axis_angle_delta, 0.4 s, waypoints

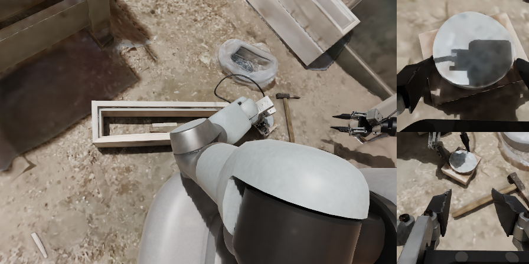R 417 -346 233, 15 70 -70, 98 -21 0, 45. L 438 -141 36, 29 -61 -73, -83 -55 12, 88. Camera -17 368 991, 32 -22 -92, 14 -95 28

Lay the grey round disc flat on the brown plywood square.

right position: 0.0 0.0 0.0; gripper: 4.5
left position: -0.3 0.2 0.2; rotation: -0.38 0.92 -0.03 0.3; gripper: 9.2
